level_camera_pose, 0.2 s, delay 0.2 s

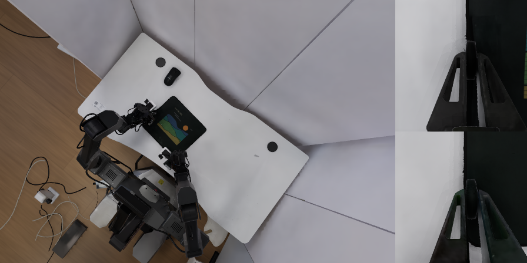R -150 1333 13, -42 79 45, 73 0 68, 9. L -239 1334 244, 44 80 40, 68 -1 -74, 8. Camera 1369, 0 99 10, 100 0 0
R463833253458579545573500568009 L440834311544580540568499426008

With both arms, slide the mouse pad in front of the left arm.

R440834265453579540565500576000 L411833321539580545576499435000
